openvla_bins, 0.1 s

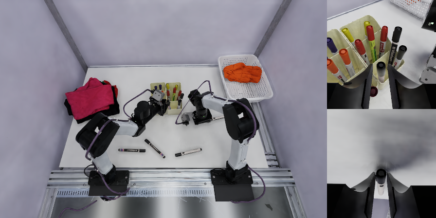R 260 64 1061, 19 47 86, -25 -83 51, 17. L 17 -39 978, 65 -60 47, 76 52 -39, 25. Camera 970, -2 -51 -86

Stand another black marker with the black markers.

122 120 110 150 124 150 0 119 133 117 112 123 119 72
